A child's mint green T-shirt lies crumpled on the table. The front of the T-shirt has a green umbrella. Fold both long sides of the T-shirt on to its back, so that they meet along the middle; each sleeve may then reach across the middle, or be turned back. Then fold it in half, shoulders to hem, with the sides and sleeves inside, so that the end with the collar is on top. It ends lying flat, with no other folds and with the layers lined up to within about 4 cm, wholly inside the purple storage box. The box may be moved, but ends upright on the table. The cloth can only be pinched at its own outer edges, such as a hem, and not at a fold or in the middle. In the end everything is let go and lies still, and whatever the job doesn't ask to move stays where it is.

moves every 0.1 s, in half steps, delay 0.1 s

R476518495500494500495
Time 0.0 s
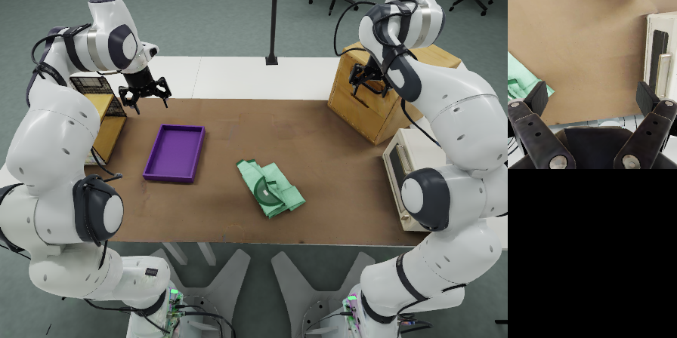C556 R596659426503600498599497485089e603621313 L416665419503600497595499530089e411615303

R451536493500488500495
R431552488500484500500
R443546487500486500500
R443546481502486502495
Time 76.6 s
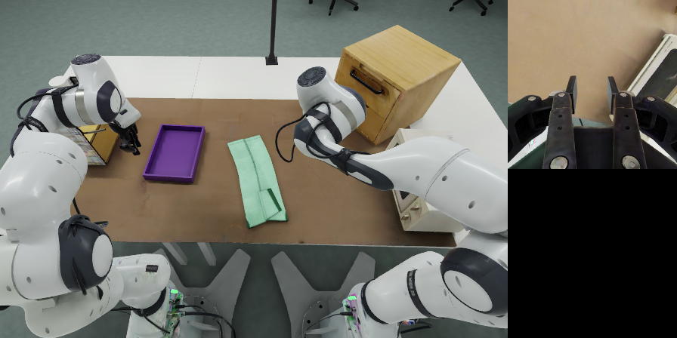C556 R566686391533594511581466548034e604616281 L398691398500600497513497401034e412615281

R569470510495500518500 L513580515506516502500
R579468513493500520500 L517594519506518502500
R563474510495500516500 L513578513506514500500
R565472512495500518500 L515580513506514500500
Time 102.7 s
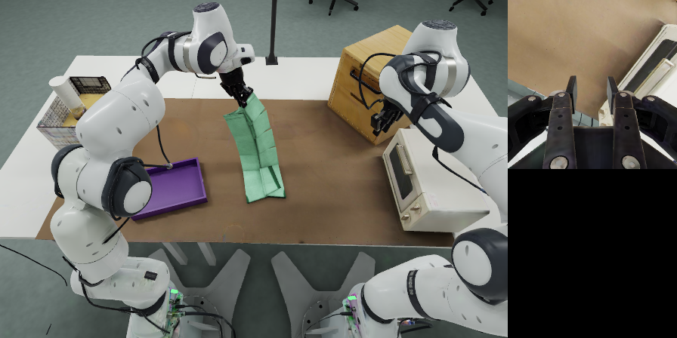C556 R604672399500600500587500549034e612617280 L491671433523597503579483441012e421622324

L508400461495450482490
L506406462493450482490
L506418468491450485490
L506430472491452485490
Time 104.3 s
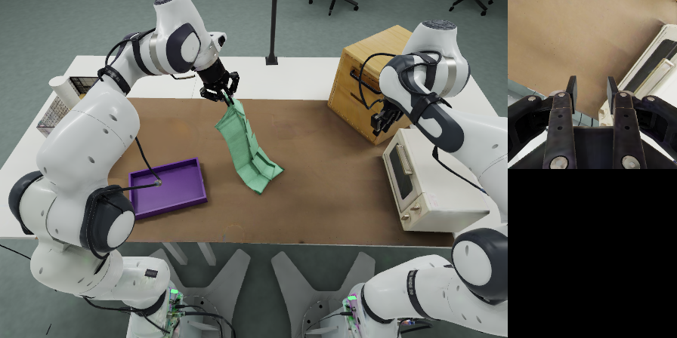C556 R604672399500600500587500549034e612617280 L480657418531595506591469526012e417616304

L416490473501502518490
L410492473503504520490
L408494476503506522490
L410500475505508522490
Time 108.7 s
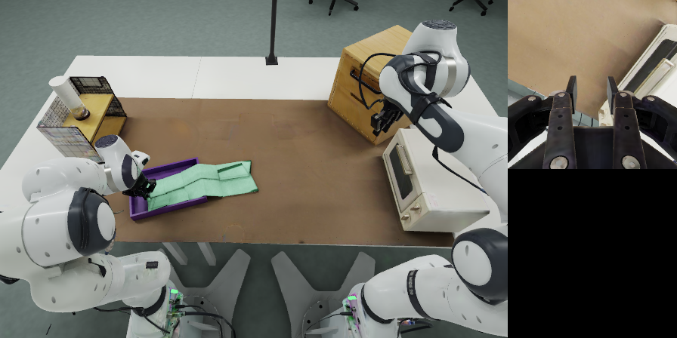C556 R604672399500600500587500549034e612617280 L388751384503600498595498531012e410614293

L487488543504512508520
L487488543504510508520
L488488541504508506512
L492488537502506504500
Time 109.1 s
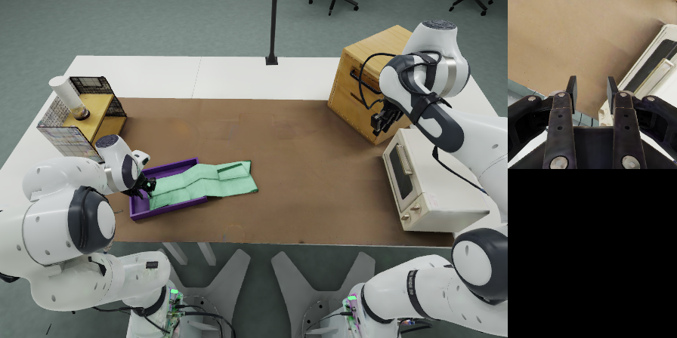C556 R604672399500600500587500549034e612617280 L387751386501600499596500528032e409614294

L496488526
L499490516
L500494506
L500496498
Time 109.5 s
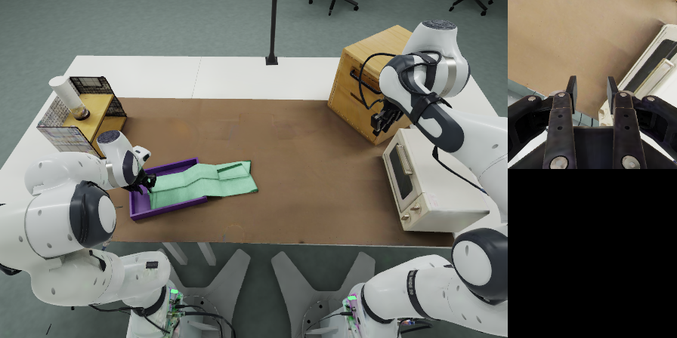C556 R604672399500600500587500549034e612617280 L387750390500600500597500526032e409615296

L500496494
L502498492
L502470492
L504442494
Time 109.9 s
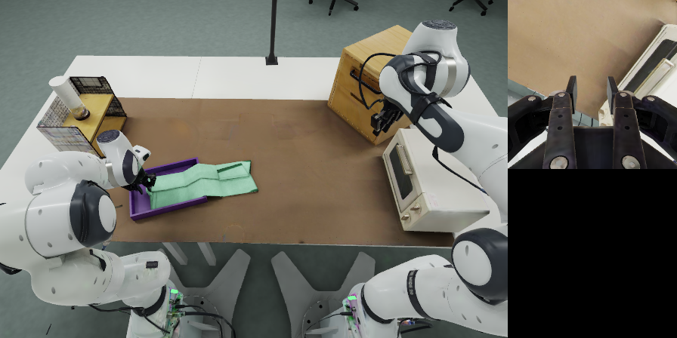C556 R604672399500600500587500549034e612617280 L387749390500600500597500526032e409615295

L504414494
L504398494
L504420492
L503450490
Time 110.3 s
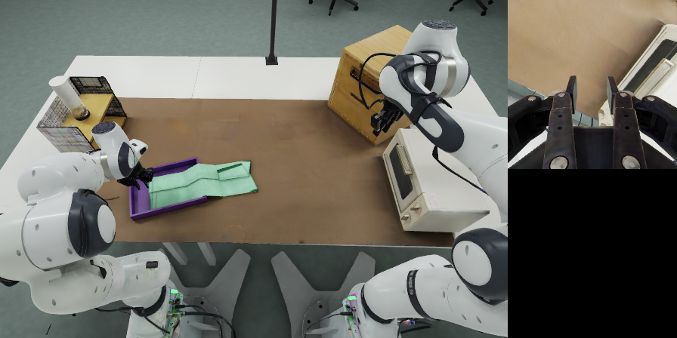C556 R604672399500600500587500549034e612617280 L386738391500600499597500526032e410615290

L503478488
L503492488
L503498490
L504498492
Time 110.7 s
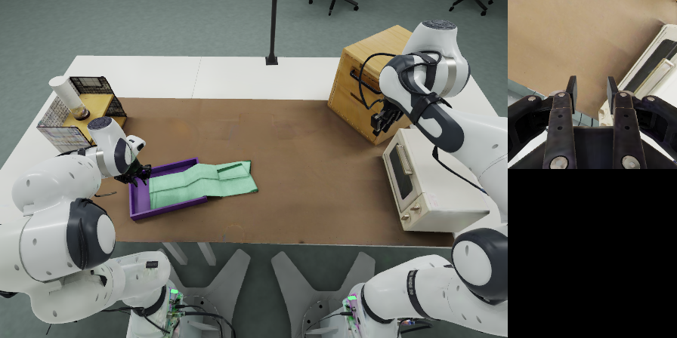C556 R604672399500600500587500549034e612617280 L387736390500600499597500526032e411615287

L504496494
L502496496
L502498496
L502498496
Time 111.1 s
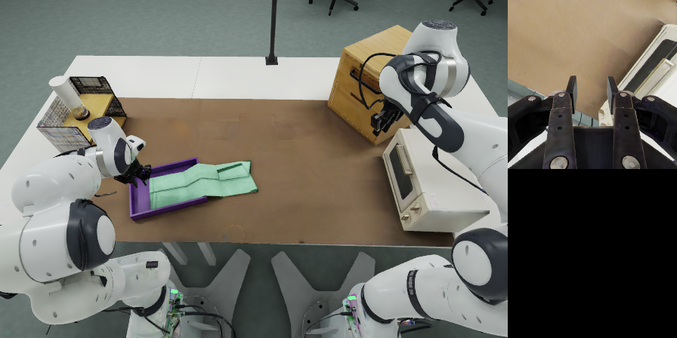C556 R604672399500600500587500549034e612617280 L387735390500600499597500526032e411615286

L502502496
hold
hold
hold
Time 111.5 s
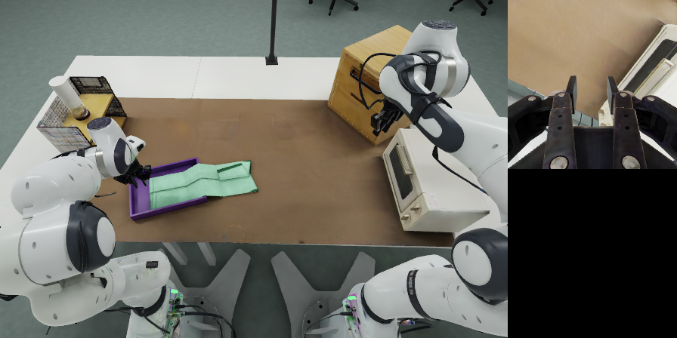C556 R604672399500600500587500549034e612617280 L387735389500600499597500526032e412615286

hold
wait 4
L529500514
L556500525502504500500
L582500535
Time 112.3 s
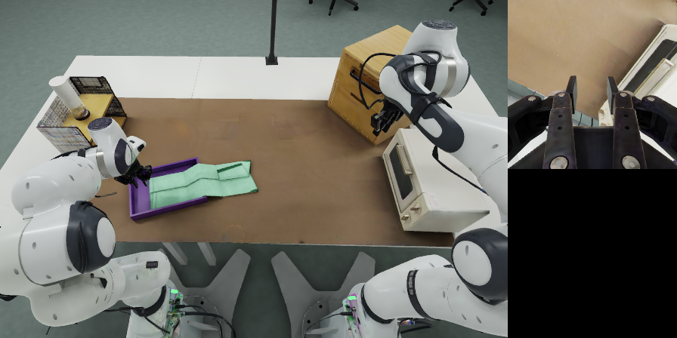C556 R604672399500600500587500549034e612617280 L388735389500600499597501526032e412615286

L570500534
L575500541502504498500
L577500547502504496500
L590502555502504494500
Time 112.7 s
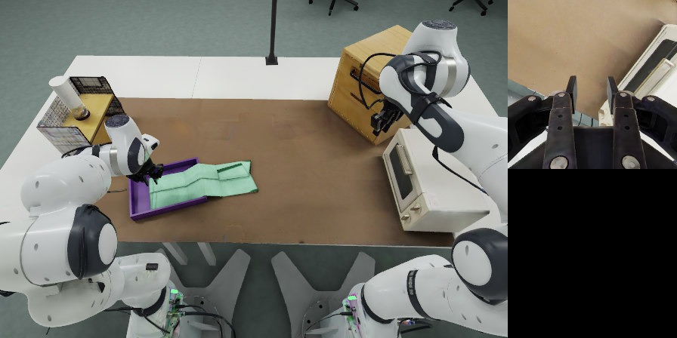C556 R604672399500600500587500549034e612617280 L398735391497600499597503523032e413615286

L575504549502502494500
L579508551500502492500
L583510553500502492500
L596510556500504492500
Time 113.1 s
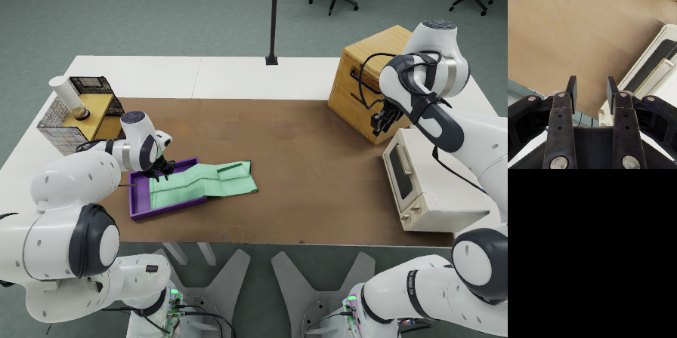C556 R604672399500600500587500549034e612617280 L410734396496600500598504520032e413615289

L581510551500502492500
L585510553500502492500
L588510555500502492500
L600510558500502492500
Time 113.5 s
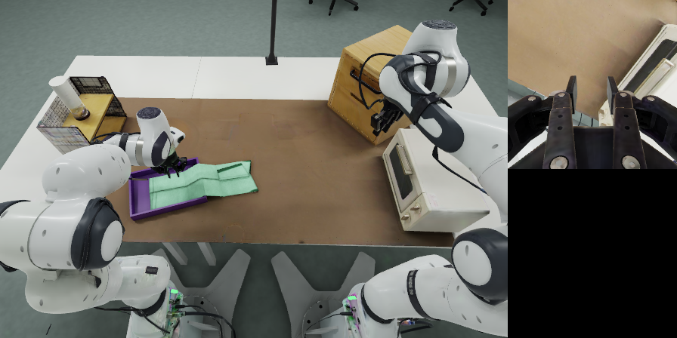C556 R604672399500600500587500549034e612617280 L421734400496600500598504518032e414615294

L583510549500502492500
L587510551498502492500
L589512553498502492500
L598510556498504492500
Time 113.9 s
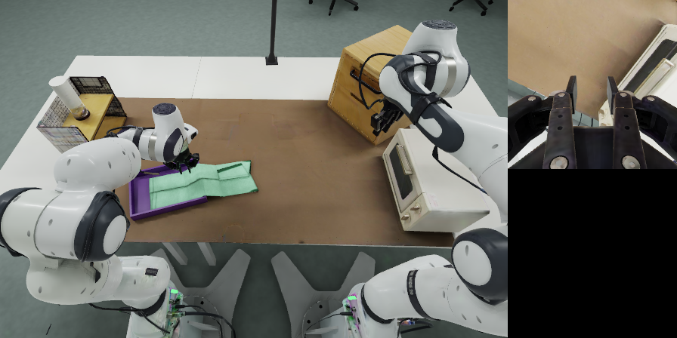C556 R604672399500600500587500549034e612617280 L431734404496600501599503516032e415615298

L581512547498504492500
L583512547498504494500
L585512549496502494500
L596512554496504496500
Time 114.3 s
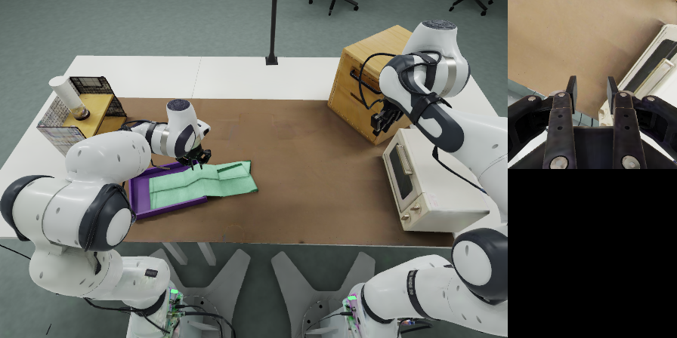C556 R604672399500600500587500549034e612617280 L443734409498600501599502514032e416616305

L579512547496504496500
L579514547496504496500
L581514547494504498500
L591512548494504498500
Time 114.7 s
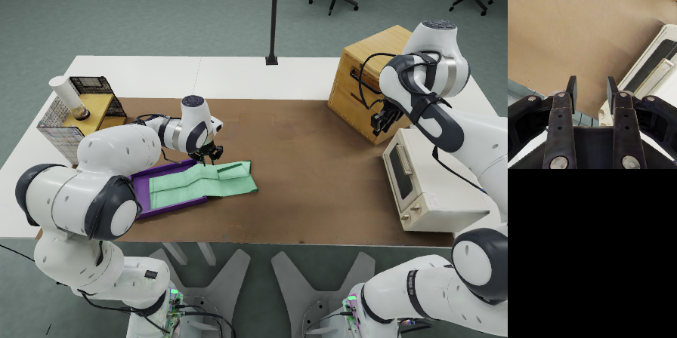C556 R604672399500600500587500549034e612617280 L455734414499600502599501511032e418617311

L577512541494504498500
L579514543492504498500
L581514545492504498500
L591514548494504498500
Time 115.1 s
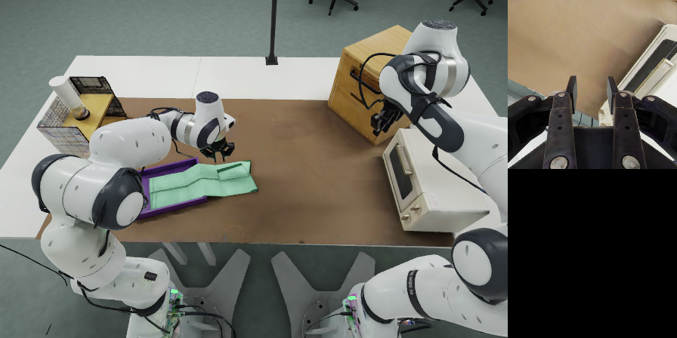C556 R604672399500600500587500549034e612617280 L465734418499600503600501509032e419619317

L577516541494504498500
L579524541492504498500
L575528541492504498500
L575530541492502498500
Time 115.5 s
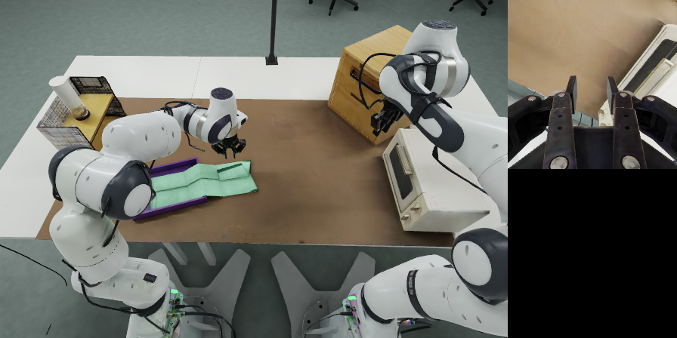C556 R604672399500600500587500549034e612617280 L477734423499600503600501506032e422622325

L562528536492502498500
L550536531494502498500
L538540526494502498500
L531542522494500500500
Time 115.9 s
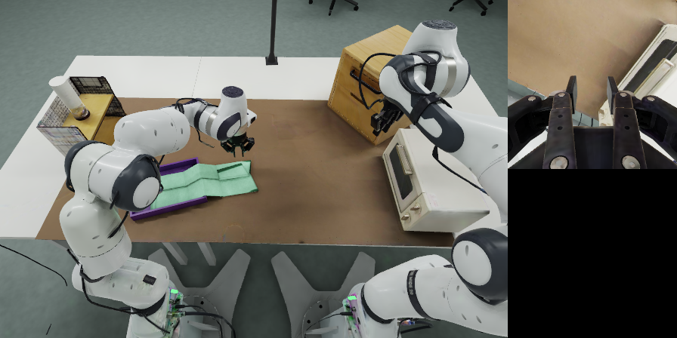C556 R604672399500600500587500549034e612617280 L483736426500600502600500505032e424625330

L527540520
L525536520
L523534519
L521532519
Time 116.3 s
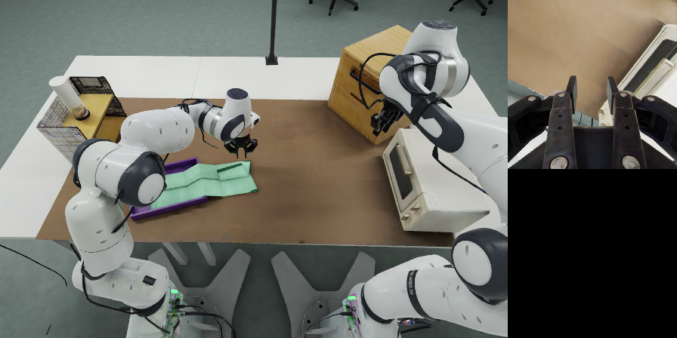C556 R604672399500600500587500549034e612617280 L486740427499600501600501505032e425628334

L521534519
L521532519496502498500
L517528519
L515524517
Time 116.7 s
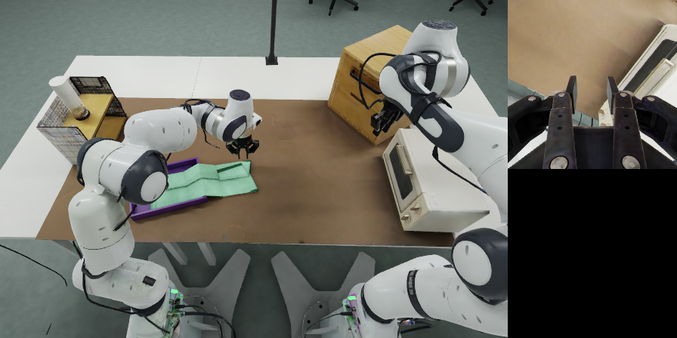C556 R604672399500600500587500549034e612617280 L488742427499600501600501505032e426629335

L511520517
L509518515
L509518513
L509518513
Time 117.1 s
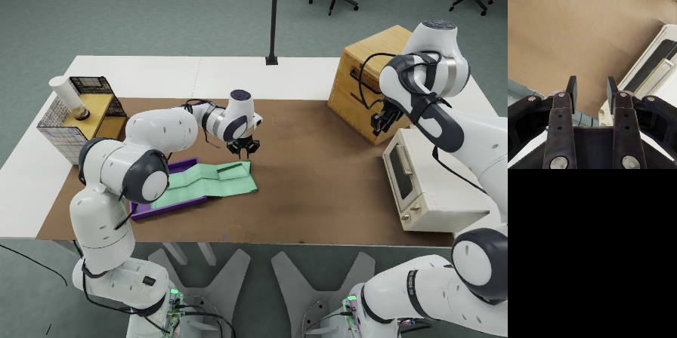C556 R604672399500600500587500549034e612617280 L488742428499600501600501505032e426630336

L509518511
L507514510
L502508506
hold
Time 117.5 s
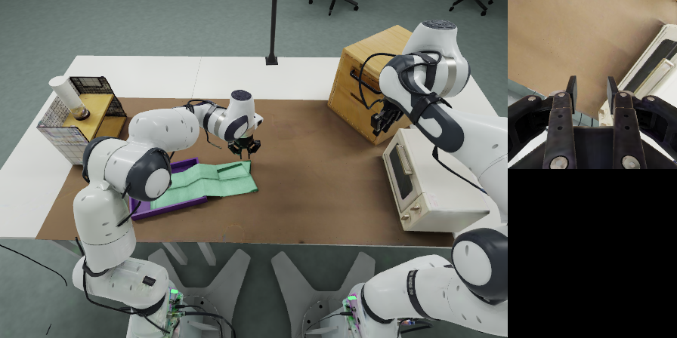C556 R604672399500600500587500549034e612617280 L489745429500600499600500505032e427631339

L498496500
L498494496
L496494496
L496496494
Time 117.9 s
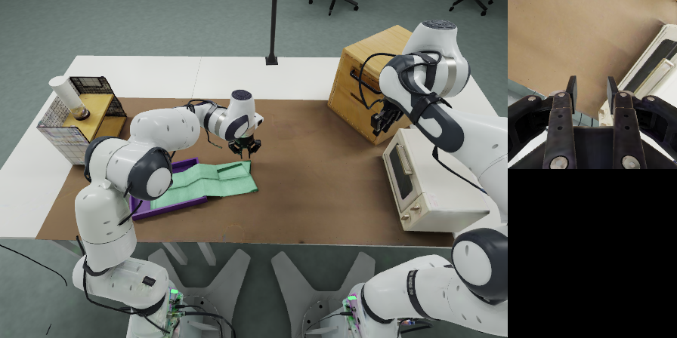C556 R604672399500600500587500549034e612617280 L490745430500600500600500504032e427632339

L496496494
L496496494
L496496496
L496496496
L498496496
L498498496
L498498496
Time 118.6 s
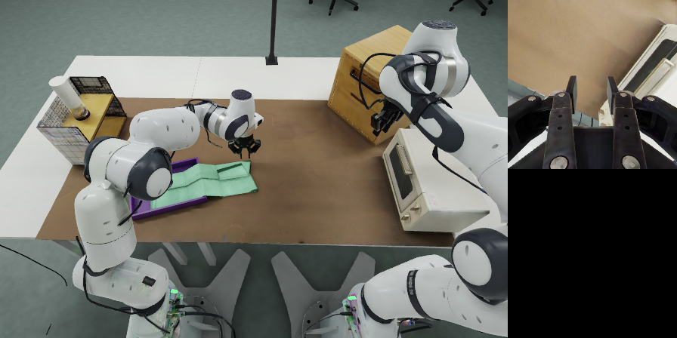C556 R604672399500600500587500549034e612617280 L489745430499600499600501504032e427632339

L498500496
L498502496
L498502496
L498502496
L500502496
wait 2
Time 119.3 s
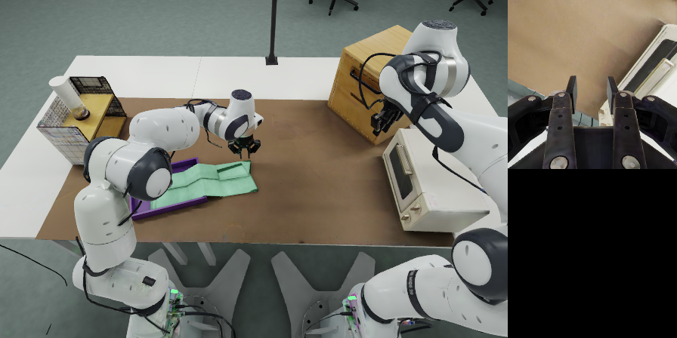C556 R604672399500600500587500549034e612617280 L489745429499600499600501504032e427631339

hold
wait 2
L513504487502506498500
L522506475502512498500
L528506468502514498500
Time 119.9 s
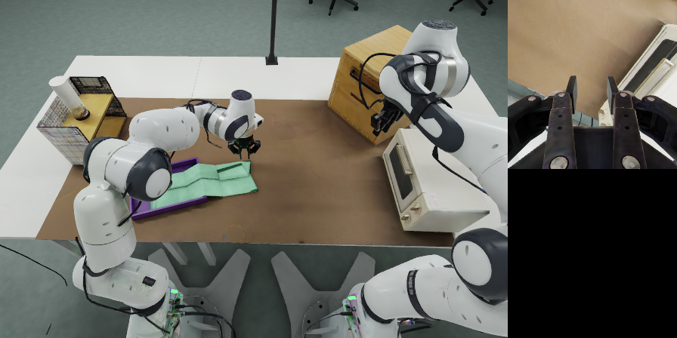C556 R604672399500600500587500549034e612617280 L489745428499600499600501503032e427631338

L528510472502514496500
L525514478502510496500
L519516487504508496500
L514512493504506496500
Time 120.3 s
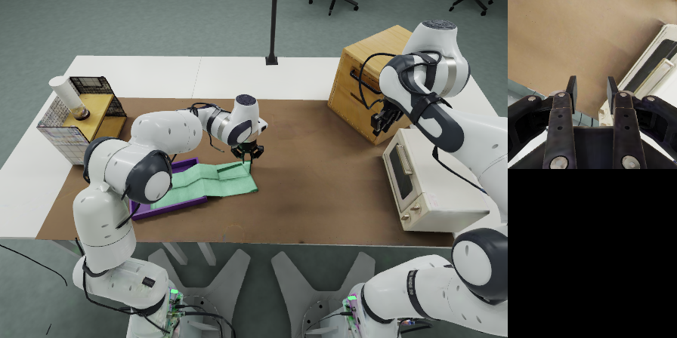C556 R604672399500600500587500549034e612617280 L493747423499600498600501496032e428630337

L512514499504504496500
L510514503
L508518505
L508520505
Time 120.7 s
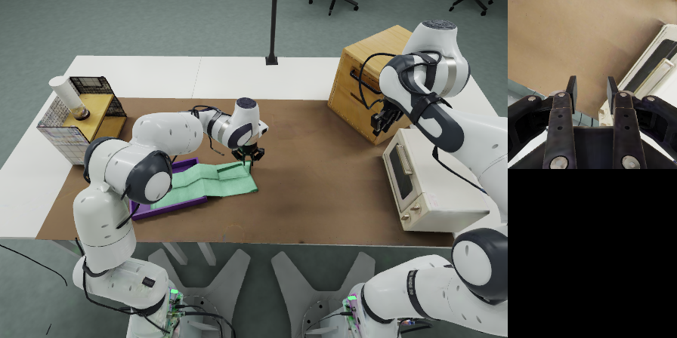C556 R604672399500600500587500549034e612617280 L493748422499600499600501495032e428630337

L508520507
L509516509
L509512511
L511510513
